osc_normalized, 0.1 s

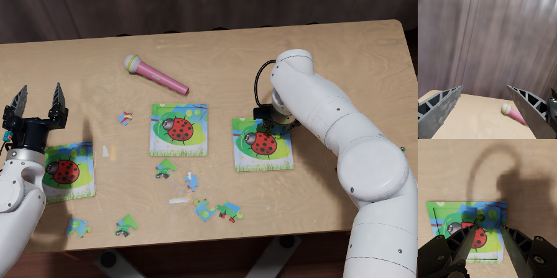R 528 -233 21, -4 0 -100, -7 -100 0, 39. L 606 308 194, 99 -15 2, -15 -95 26, 83. Camera 90 -11 1091, 37 -4 -93, -10 -99 0

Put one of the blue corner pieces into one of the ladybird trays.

[0.000, -0.002, 0.001, -0.006, 0.000, 0.004, 0.13, 0.000, 0.000, 0.000, 0.000, 0.000, 0.000, -1.00]
